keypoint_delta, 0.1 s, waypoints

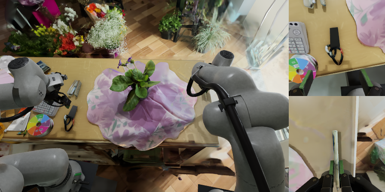R 401 952 566, 1 100 0, 100 -1 -5, 8. L -445 804 387, 0 100 -1, 97 0 -23, 86. Camera 976, 0 88 48, 100 0 0

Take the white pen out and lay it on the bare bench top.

R501505503505500499491500500 L500500500496500501505499499
